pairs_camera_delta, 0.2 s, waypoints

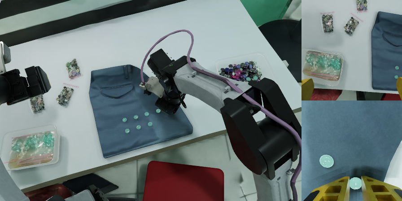R 61 18 767, -5 37 93, 53 -78 33, 13. L -305 -21 529, -5 1 100, 94 -34 5, 94. Camera 725, -12 -45 -88

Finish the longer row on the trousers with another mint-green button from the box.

R: position x=+0 y=+0 z=+0 rotation rx=+0.0 ry=+0.2 rz=-0.5 grip=+15 | L: position x=+0 y=+0 z=+0 rotation rx=+0.0 ry=+0.0 rz=-0.1
